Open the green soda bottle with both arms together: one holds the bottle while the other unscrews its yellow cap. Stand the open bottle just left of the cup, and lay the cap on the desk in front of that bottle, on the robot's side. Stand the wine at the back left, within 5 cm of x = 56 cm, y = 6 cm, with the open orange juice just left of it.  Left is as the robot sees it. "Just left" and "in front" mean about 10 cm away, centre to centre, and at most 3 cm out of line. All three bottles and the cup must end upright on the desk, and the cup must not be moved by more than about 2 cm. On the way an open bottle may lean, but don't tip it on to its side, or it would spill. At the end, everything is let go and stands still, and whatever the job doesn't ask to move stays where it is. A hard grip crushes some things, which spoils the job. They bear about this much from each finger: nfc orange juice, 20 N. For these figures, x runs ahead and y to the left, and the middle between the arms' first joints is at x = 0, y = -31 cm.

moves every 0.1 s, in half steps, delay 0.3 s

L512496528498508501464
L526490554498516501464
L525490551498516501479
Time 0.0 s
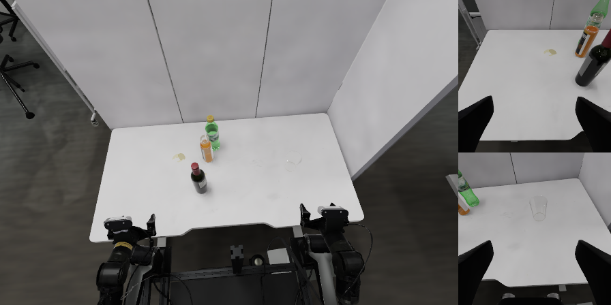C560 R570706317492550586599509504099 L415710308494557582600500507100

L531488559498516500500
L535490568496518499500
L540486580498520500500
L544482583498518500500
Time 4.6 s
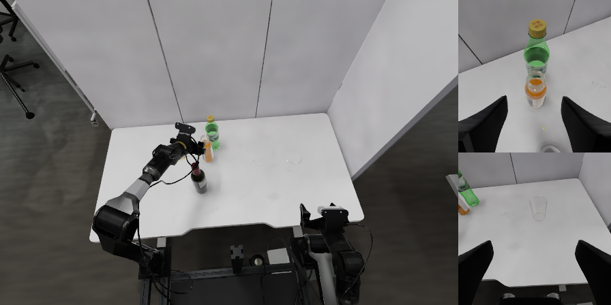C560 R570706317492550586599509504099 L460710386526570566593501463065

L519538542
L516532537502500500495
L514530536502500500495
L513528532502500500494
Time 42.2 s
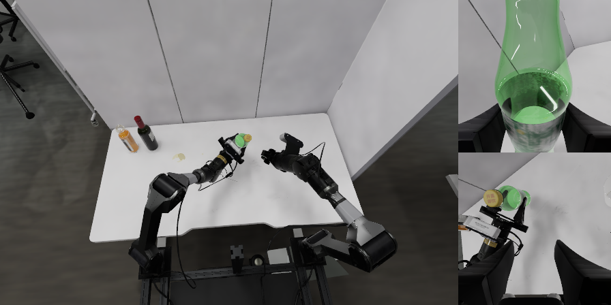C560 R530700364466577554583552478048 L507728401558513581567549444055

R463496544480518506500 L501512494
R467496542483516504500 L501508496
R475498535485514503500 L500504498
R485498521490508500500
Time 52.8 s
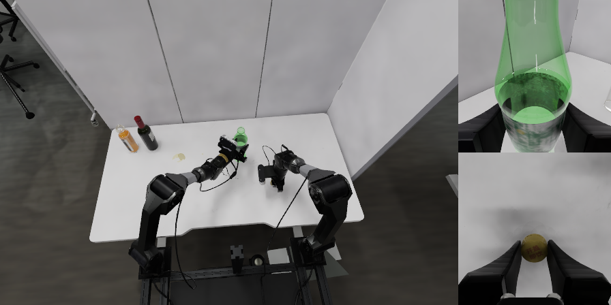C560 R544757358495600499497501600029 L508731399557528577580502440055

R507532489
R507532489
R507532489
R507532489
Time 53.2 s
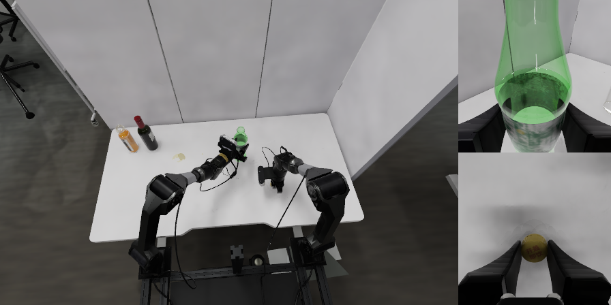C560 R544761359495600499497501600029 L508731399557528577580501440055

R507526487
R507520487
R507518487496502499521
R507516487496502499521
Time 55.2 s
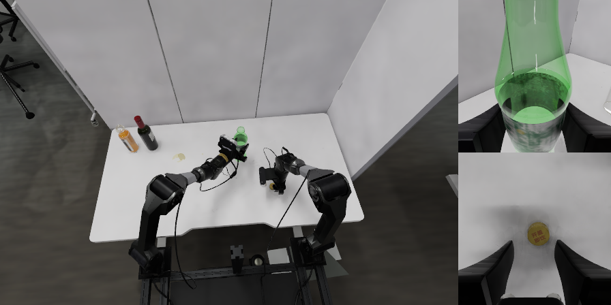C560 R546756357494600502499498600048 L510730399558527577580501440055

R534444461521508507500 L582516466497516503490
R534444463523510508500 L587514465497516503490
R536444463525510508500 L587512465497516503490
R533446467525510506500 L584510467497514503490
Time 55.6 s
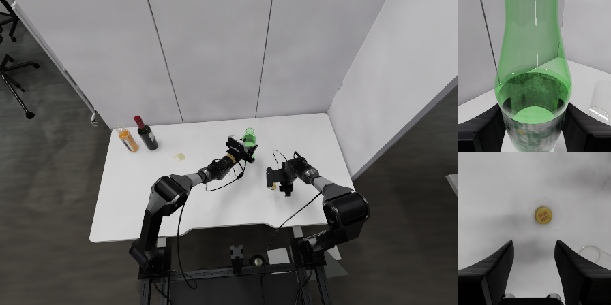C560 R551746351491599512503489599048 L521728395564526572575501434055

R530450470521510505500 L584510467497514503490
R525456473519510505500 L577512469497514503490
R525462475516508504500 L566512473497512503490
R517476481508506502500 L544514482497508503490
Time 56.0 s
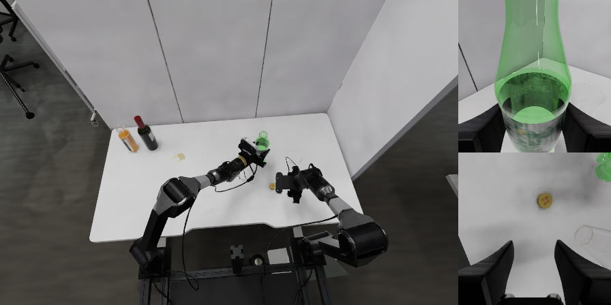C560 R556738345489596526509475596048 L535728390570526567569501428055

R509486490 L530522485497504503490
R503494495 L526530488497504503490
R501496496 L519526490
R501494496 L514530493
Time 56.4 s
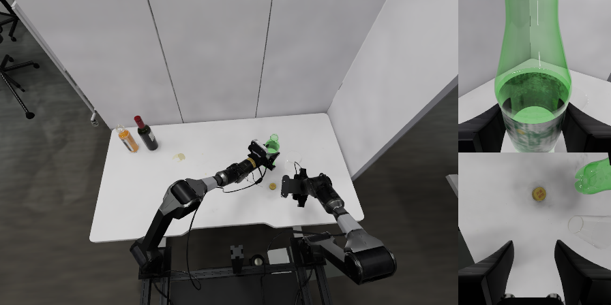C560 R559734343488594532514470594048 L543729387573527563565501424055

R501494496 L510528494
R500496498 L508526494
L508518494
L508516494
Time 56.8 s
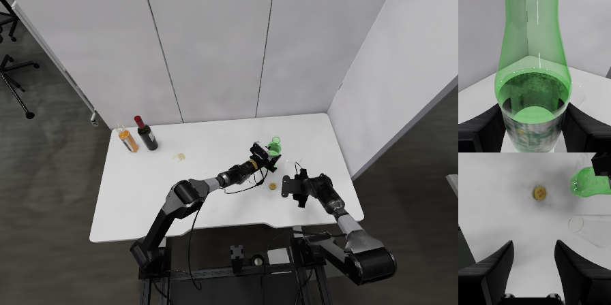C560 R560733342488594532514470594048 L544733387573529562565501424055

L508520494
L506524493
L506526493498502501490
L506520493
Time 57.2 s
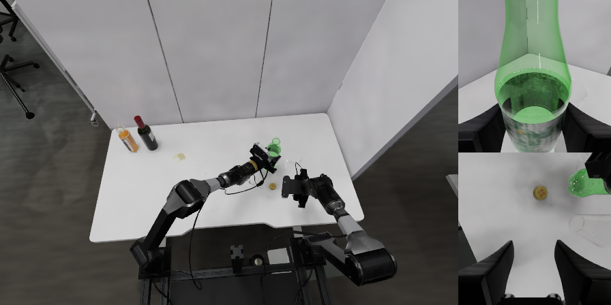C560 R560733342489594532514470594048 L545735387573528563565501424055

L506516493
L506512493
L503510495
L504510493500500502540
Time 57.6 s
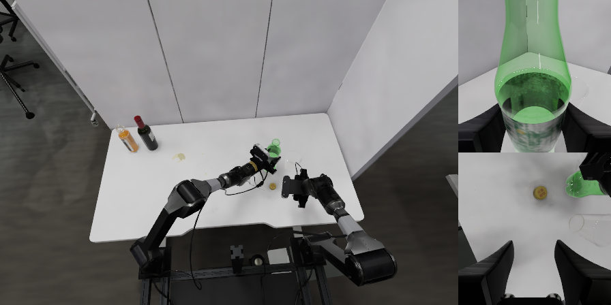C560 R560733342489594532514470594048 L545737387573529562565501424055

L506510493500500502540
L504510493500502502534
L498536491494500509514
L494550492491500512500
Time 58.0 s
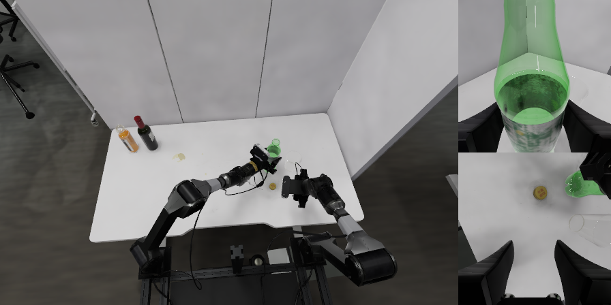C560 R560733342489594532514470594048 L546733387574524563565501424081

L493550494491500512500
L495544495491500510500
L495534497492500506500
L497518497
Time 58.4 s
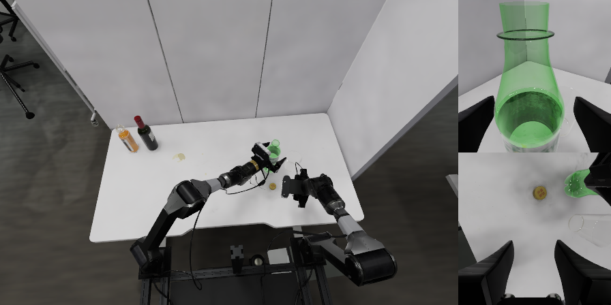C560 R560733342489594532514470594048 L546733387574524563564502424095

L498504500
hold
hold
hold
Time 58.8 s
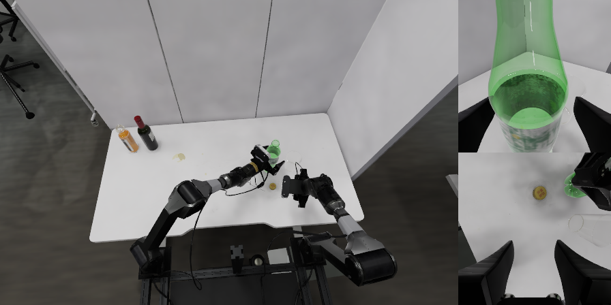C560 R560733342488594532514470594048 L545737386573529562564502423095

L480492487
L461486472
L444474460
L436458458505498497500
L444456466507498496500
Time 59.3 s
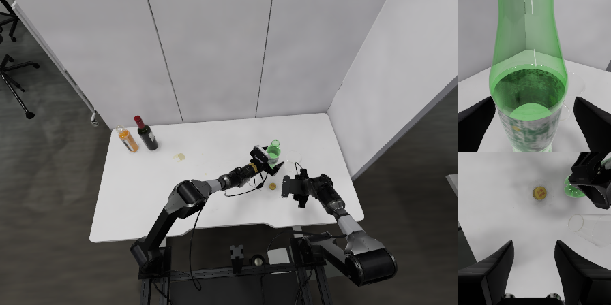C560 R560733342488594532514470594048 L543739383572531561564500424095

L445442464507498496500
L441426461505498495500
L443420464505498497500
L450418467505498495500
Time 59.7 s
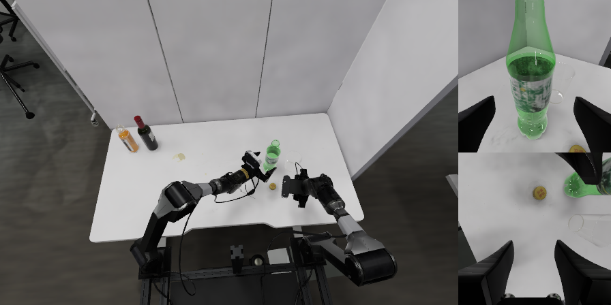C560 R560733342488594532514470594048 L533735375573531561564501423095

L469446482
L483474494
L491490502
L493494502
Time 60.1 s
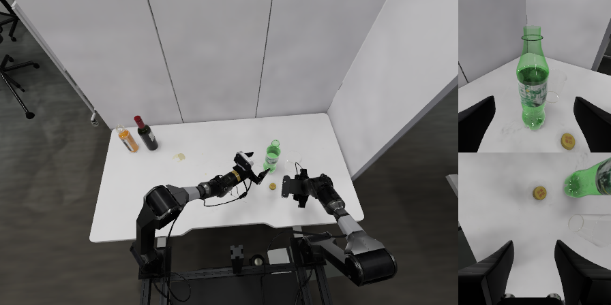C560 R560733342488594532514470594048 L526722369573528562565501424095

L495492503
L495492503
L495494503
L497496503
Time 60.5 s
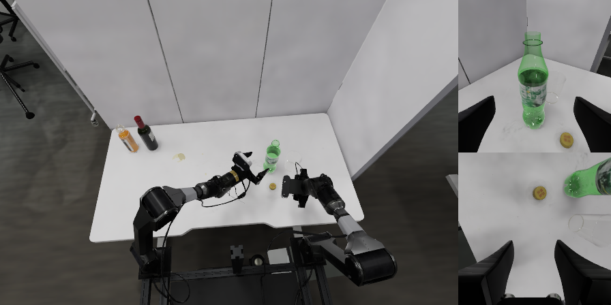C560 R560733342488594532514470594048 L525722369573529562565501424095

hold
hold
hold
hold
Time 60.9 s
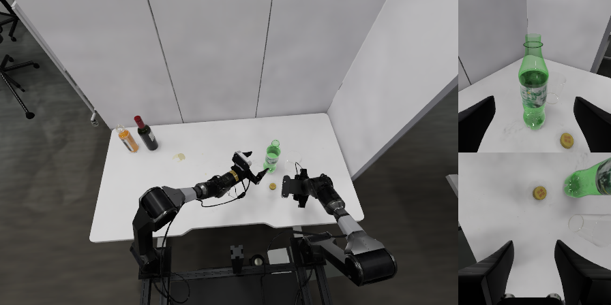C560 R560733342488594532514470594048 L525722369573528562565501424095

hold
hold
hold
hold
